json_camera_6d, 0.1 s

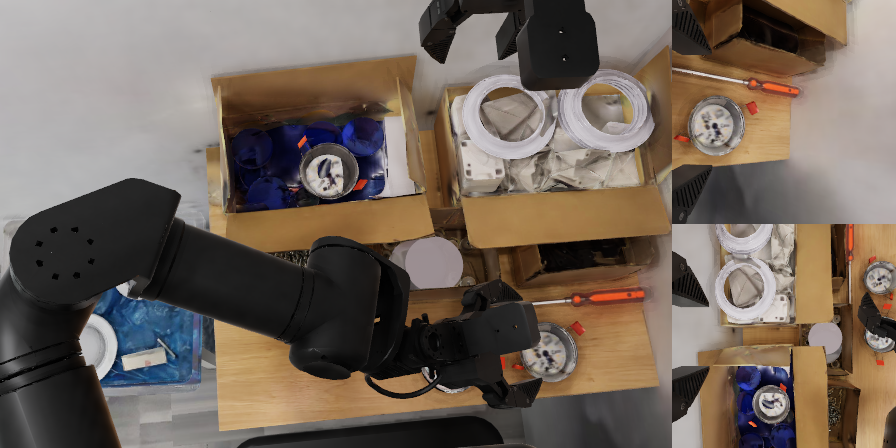R 139 -182 686, -1 19 98, -100 7 -2, 56. L 248 150 872, 69 4 73, 18 96 -22, 98. Camera 986, 0 -29 -96
{"right": {"position": [0.139, -0.182, 0.686], "rotation": [0.069, 0.980, -0.186, -0.998, 0.067, -0.021], "gripper": 0.056}, "left": {"position": [0.248, 0.150, 0.872], "rotation": [0.705, -0.281, -0.651, 0.178, 0.959, -0.221], "gripper": 0.098}}

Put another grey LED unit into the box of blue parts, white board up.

{"right": {"position": [0.139, -0.182, 0.686], "rotation": [0.071, 0.980, -0.185, -0.997, 0.068, -0.021], "gripper": 0.056}, "left": {"position": [0.274, 0.170, 0.895], "rotation": [0.668, -0.390, -0.634, 0.281, 0.921, -0.270], "gripper": 0.098}}
